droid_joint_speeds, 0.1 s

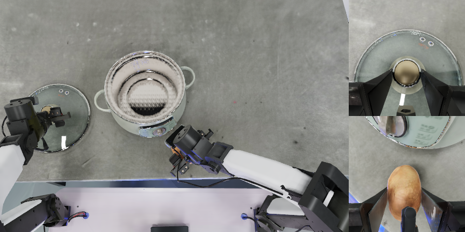R joints 54 83 38 -20 5 6, 191 -62 31, 28 30 -91, 72 -69 0, 53. L joints 10 70 26 -4 -2 -1, 302 361 56, 62 13 -77, 21 -98 0, 46. Camera -12 -36 913, 34 0 -94, 1 -100 0

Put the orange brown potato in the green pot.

[0.00, 0.00, 0.00, 0.00, 0.00, 0.00, 0.86, 0.02, 0.01, 0.02, -0.03, 0.02, 0.01, 0.24]
